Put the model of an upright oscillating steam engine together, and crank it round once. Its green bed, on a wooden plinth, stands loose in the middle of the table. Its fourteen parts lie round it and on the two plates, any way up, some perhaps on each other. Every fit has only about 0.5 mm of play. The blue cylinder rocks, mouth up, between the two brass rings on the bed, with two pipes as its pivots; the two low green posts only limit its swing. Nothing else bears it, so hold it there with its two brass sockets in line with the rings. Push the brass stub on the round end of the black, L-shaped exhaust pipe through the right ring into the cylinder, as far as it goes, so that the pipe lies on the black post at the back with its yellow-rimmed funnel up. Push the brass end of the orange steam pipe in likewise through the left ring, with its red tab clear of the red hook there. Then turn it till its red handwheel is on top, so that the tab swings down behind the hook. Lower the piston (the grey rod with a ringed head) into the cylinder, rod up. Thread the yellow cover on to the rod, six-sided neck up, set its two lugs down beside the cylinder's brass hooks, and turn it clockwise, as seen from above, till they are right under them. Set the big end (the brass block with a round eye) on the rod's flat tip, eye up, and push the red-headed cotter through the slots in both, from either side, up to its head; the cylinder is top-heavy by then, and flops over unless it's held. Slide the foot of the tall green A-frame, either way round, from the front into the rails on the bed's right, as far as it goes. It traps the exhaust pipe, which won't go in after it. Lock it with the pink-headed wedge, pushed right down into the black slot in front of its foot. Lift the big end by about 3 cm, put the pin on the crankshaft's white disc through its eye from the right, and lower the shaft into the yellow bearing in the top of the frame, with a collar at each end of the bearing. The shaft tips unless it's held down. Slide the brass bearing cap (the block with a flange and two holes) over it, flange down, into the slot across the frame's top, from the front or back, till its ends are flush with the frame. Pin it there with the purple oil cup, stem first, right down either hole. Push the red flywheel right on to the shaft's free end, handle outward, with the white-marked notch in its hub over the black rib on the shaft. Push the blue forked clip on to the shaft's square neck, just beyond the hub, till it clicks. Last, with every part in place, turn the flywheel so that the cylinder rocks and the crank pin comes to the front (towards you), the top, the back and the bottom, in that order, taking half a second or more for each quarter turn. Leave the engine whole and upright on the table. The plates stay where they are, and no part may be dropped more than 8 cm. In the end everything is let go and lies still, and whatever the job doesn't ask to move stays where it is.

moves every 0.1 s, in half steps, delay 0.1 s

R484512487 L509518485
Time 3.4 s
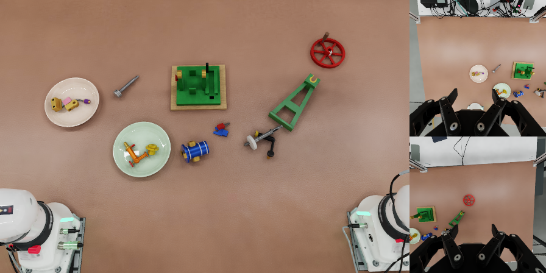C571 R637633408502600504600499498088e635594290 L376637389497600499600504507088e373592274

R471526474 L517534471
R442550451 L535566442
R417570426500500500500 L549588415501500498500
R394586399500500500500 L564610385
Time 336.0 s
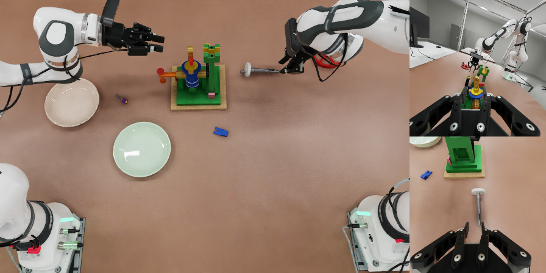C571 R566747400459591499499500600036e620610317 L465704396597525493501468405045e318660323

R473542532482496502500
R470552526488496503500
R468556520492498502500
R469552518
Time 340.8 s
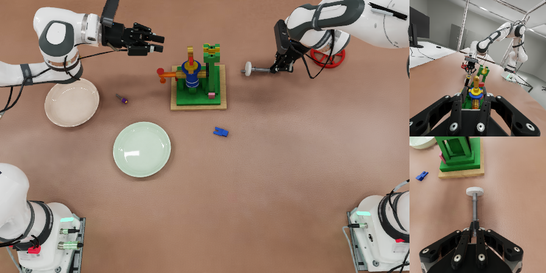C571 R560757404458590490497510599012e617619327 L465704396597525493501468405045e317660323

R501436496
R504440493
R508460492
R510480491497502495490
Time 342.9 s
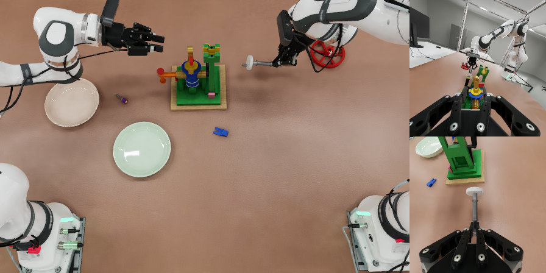C571 R560746403458590489497510599012e618613321 L465704396597525493501468405045e318660323

hold
R514486499 L509504502
R526466496501500498490 L519508503
R527424485505500497490 L540512502
R525382475509502494490 L558518502
R502346458510502491490 L565522504
R482326445510502489490 L562524509
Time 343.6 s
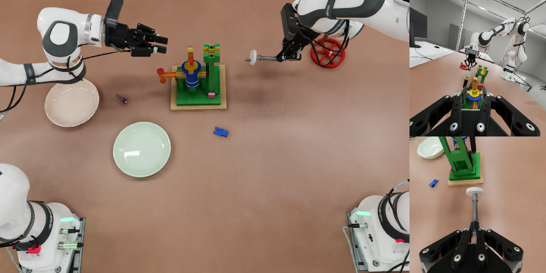C571 R563737404460591491497508600012e619609317 L469704395597524491500468405045e319661325

R457322435512500489490 L544522512
R442330434512500491490 L524516513
R427346438512500491490 L510514514
R415362443510500491490 L501512514
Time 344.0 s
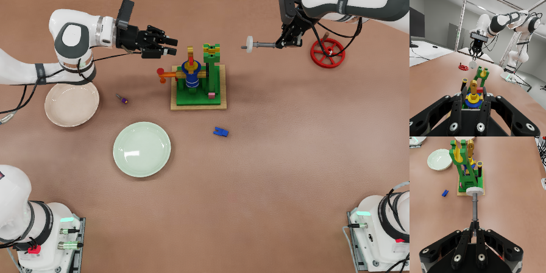C571 R555709398465594496498503600012e621599301 L476705394597524491499468405045e323662328

R398380449510500491490 L501512512
R380388458510500491490 L502512510
R364414468509500494490 L504510507
R351436476509500494490 L505508505
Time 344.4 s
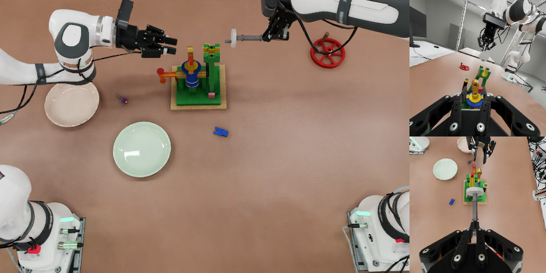C571 R539689390471596502498498600012e621596291 L475706395597524492500468405045e324662328

R371480487505500497490 L505504503
R390516499503498497490 L504502501
R430546509
R459560519
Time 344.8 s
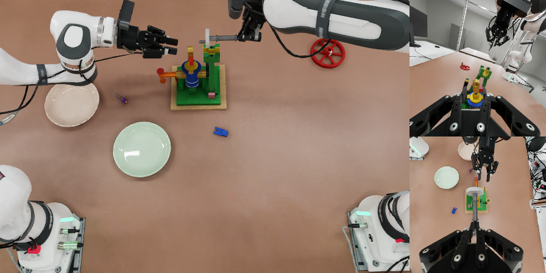C571 R522684385474596505499495600012e617597292 L476707395597525493501468405045e324663329

R477544522
R483524521
R485506516503500505490
R485496514505500505490
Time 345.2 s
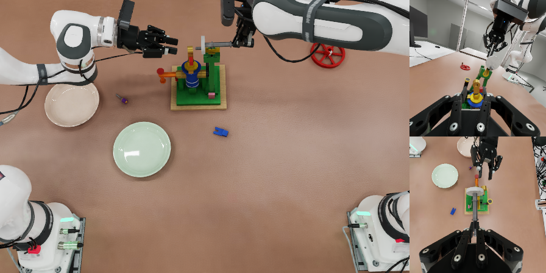C571 R520691385475597503498496600012e614599296 L476707396597525493501468405045e324663329

R487496514505500505490
R488498509
R491502504
R494504501
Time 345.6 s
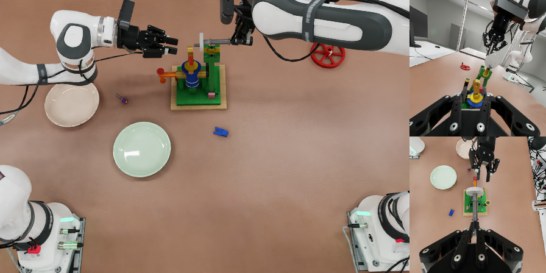C571 R519690387474596505499494600012e614599296 L476707396597525493501468405045e324663329

R499504502
R500504502
hold
hold
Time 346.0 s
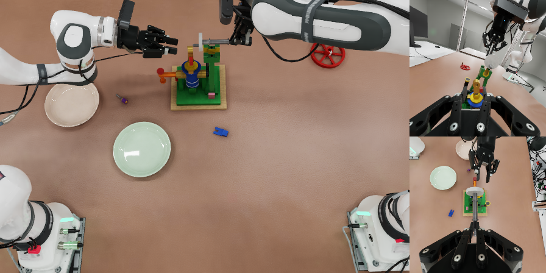C571 R518690387473596505499494600012e614599297 L476707396597525493501468405045e324663329

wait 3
L520504497
L540510494502502501500
L552512495
L558514500
L549512504
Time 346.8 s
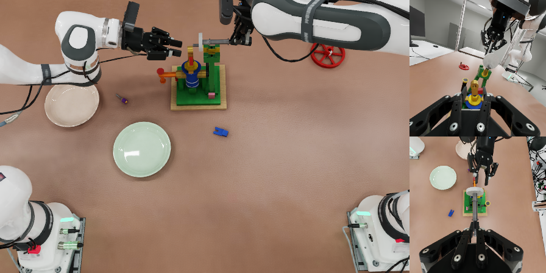C571 R518690387473596506499494600012e614599297 L480708394596525492500469405045e327663331

L537510507
L519506510
L507502511
L501500510
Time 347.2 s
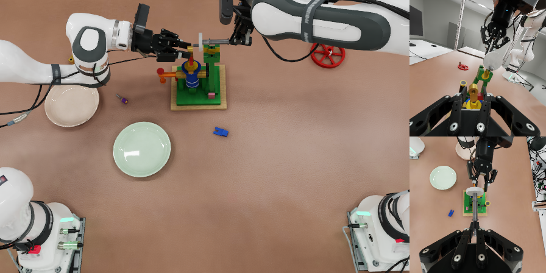C571 R518690387473596506499494600012e614599297 L486710394596526491500469405045e331664333

L498500509
L499500504
hold
hold
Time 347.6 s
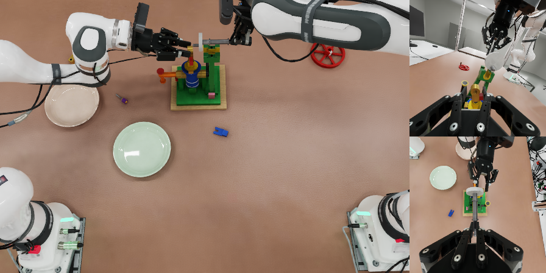C571 R518690387473596506499494600012e614599297 L486710395596526492501469405045e331664334

hold
L501500498502500500460
L501500498502500500460
L501500498500500500460
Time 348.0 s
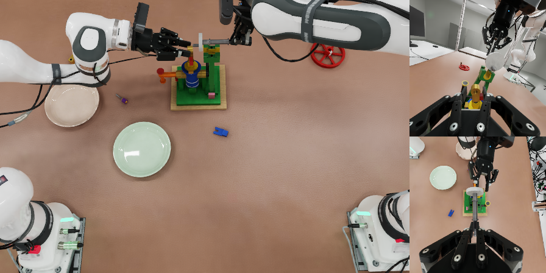C571 R518690387473596506498494600012e614599297 L486710395596526493501469405036e331664334

L501500498500500500471
L500500500500500500475
L500500500500500500475
L500500500500500500475
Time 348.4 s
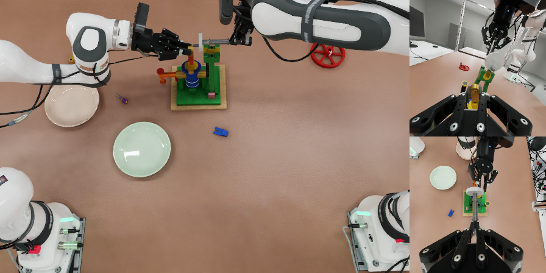C571 R518690387473596506498494600012e614599297 L486709395596525493501470405025e331665334

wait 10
L499492494506500500490
L499484488514500499490
L499476482520500499490
L498468476524500498490
L497460472524500498490
L497454470524500498490
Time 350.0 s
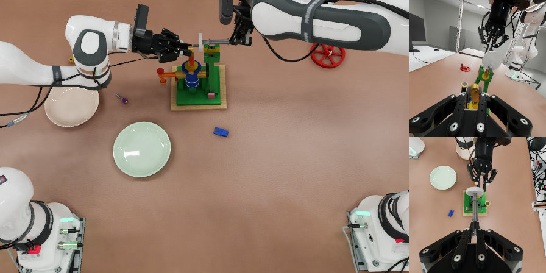C571 R518690387473596506498494600012e614599297 L486709394596526496502478402025e331664333

L497450470524502498490
L497450470526502497490
L495450470526502497490
L495450470526502497490
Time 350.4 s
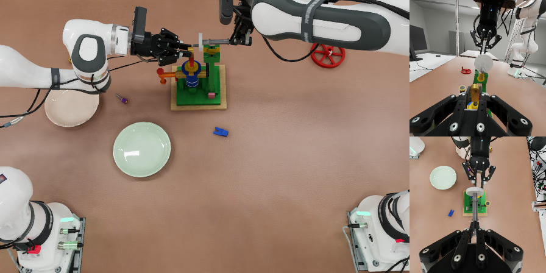C571 R518690387473596506498494600012e614599297 L486705391597525499502490401025e329664332

L496458474518502499490
L495468481510502499490
L495476487506502500490
L496480491
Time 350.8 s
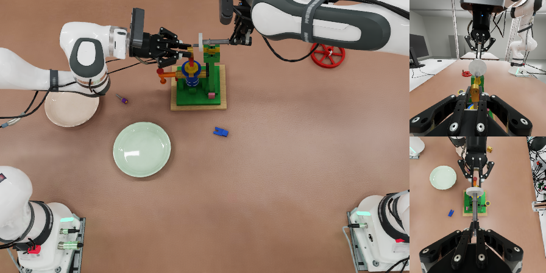C571 R518690387473596506498494600012e614599297 L486702388597524501502497400025e327664331

L496482491
L496482491
L494484493
L494490493
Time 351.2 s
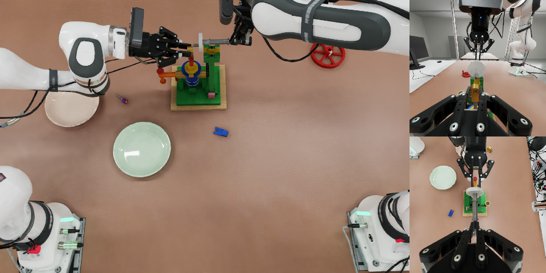C571 R518690387473596506498494600012e614599297 L486701388597524501501498400025e327664331

L497498495
L497504497
L498506500
L499506502
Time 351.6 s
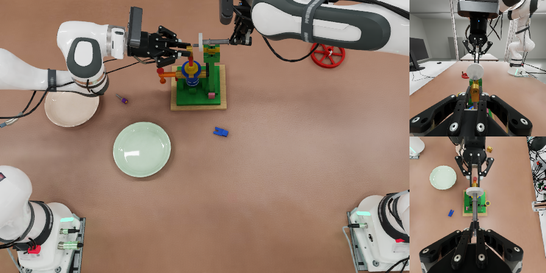C571 R518690387473596506498494600012e614599297 L486699387597523501501499400025e326663330

L499506502
L499506502
L498506500
L500506500
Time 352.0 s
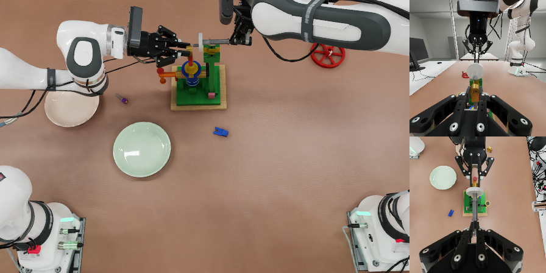C571 R518690387473596506498494600012e614599297 L486699387597524501501500400025e326662330

L500506500
L500504500
hold
hold
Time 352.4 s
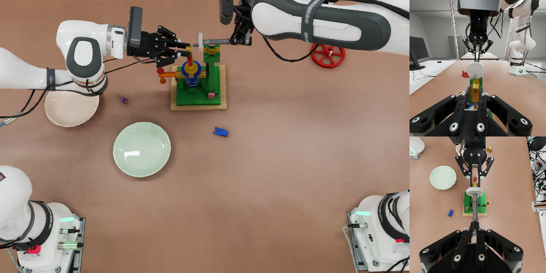C571 R518690387473596506498494600012e614599297 L486700387597525501501499400025e326662330

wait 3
R500510498498500500490
R500518498496500499490
R498526500494500500490
R496532501492500500490
R493530504494500501490
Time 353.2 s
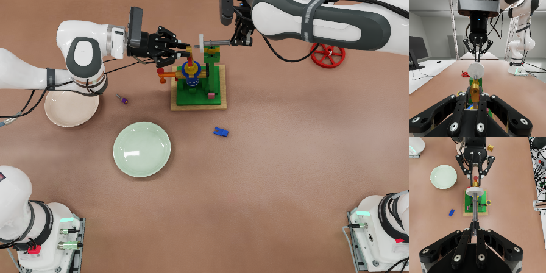C571 R519691387474596504498495600012e614599297 L486700387597525501501499400025e326662330

R491530504492500502490
R489528505493500504490
R487524505493500504490
R487522505495500503490
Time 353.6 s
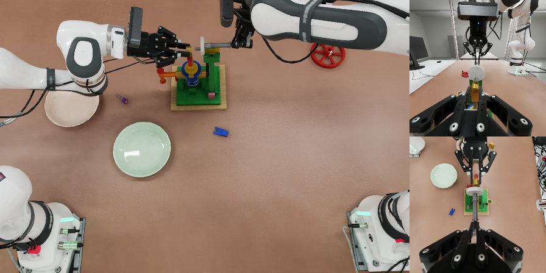C571 R519693387475597503498497600012e613600298 L486700387597525501501499400025e326662330

R487522505495500503490
R485522506
R484522504
R483522504
R483518504
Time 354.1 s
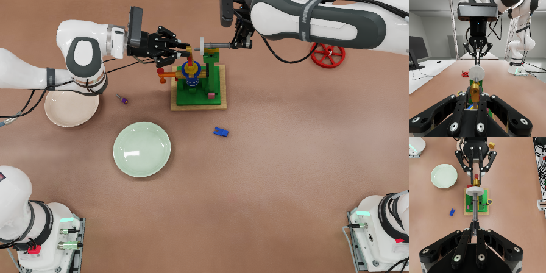C571 R519694386474597502498498600012e613600298 L486700387597525501501499400025e326662330

R485514506
R486508503
R482502502
R478494503
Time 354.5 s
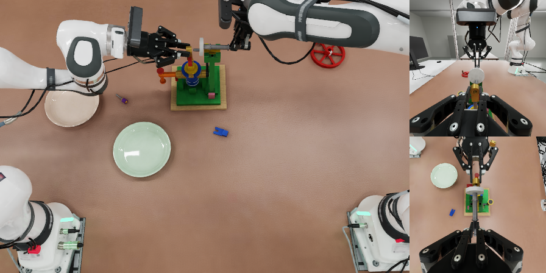C571 R518697387474597500498499600012e612601300 L486700387597525501501499400025e326662330

R478490503
R480488503
R484490502
R484490502
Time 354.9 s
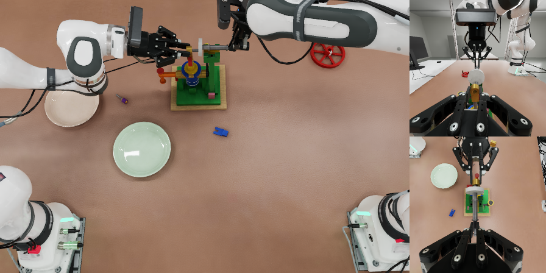C571 R517697387474597500498499600012e611602301 L486700387597525501501499400025e326662330

R484490502
R484490502
R484490502
R486490501
R485492500
R487494499 L503500495
R489498497 L505500495
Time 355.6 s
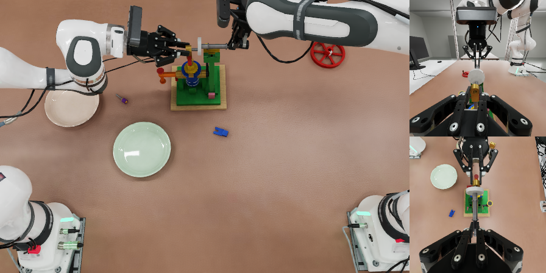C571 R517696388474596501498499600012e611602301 L485700388597525501501499400025e326662330

R491500496 L504500493
R491500496 L504500493
R491500496 L504500493
R491500496 L504500493
R491500496 L504500493
R491500496 L505500495
R491500496 L505500495
R491500496 L504500493
R491500496 L504500493
R495500497 L505500495
R501500498 L505500495
R506500499 L504500493
R512500499500500500490 L505500495
R512498499 L505500495
R510498499 L503500495
R510498498
